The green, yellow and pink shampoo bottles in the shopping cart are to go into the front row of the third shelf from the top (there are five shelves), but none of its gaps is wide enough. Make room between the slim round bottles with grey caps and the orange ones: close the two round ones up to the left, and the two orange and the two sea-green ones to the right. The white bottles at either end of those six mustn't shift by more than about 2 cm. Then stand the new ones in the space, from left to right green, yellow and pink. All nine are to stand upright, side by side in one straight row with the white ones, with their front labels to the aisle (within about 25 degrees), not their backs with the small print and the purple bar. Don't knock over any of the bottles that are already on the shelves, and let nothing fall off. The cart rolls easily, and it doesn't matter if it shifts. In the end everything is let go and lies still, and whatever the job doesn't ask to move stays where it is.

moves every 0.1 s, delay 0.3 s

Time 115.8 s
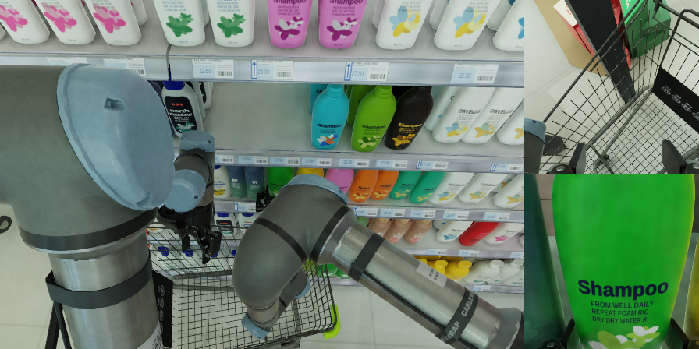C559 R508755393505534594600501494076 L452723323488586451419520555068

R499498478
R499495479
R498491480
R498488481
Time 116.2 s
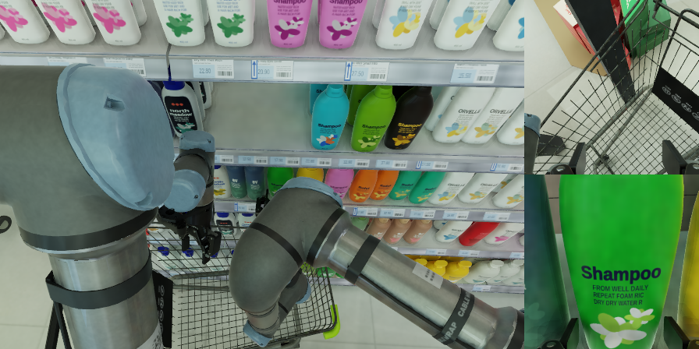C559 R508756387505534594600501494076 L452723323488586451419520555068

R498487482
R498486482
R498486482
R498485482500500500512
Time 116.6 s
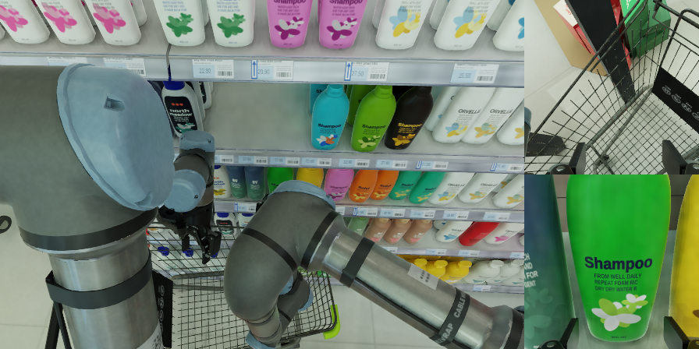C559 R507754383505534594600501494076 L452723323488586451419520555068

R498484482500500500512
R498484482500500500512
R498484481501500500512
R498484481
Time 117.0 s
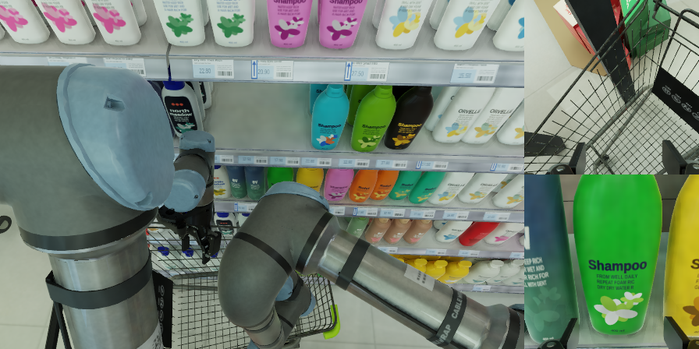C559 R507751379505534594600501494076 L452723323488586451419520555068

R498484481
R498487486
R498490490
R499494495
